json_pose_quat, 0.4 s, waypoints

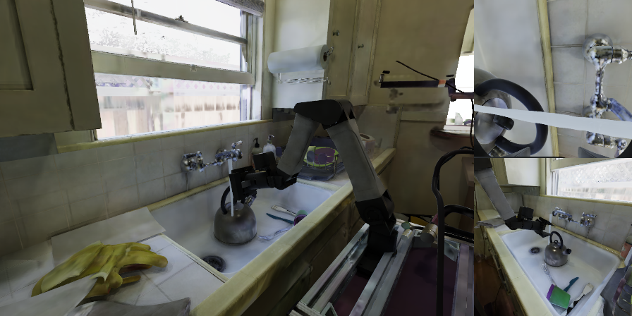R 509 -53 80, 95 -4 -31, 31 -6 95, 59. Camera -77 617 408, 65 -72 -25, -74 -67 0
{"arm": {"position": [0.509, -0.053, 0.080], "rotation": [0.413, 0.598, 0.547, 0.416], "gripper": 0.059}}

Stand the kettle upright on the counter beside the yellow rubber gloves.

{"arm": {"position": [0.551, -0.056, 0.052], "rotation": [0.405, 0.607, 0.552, 0.403]}}
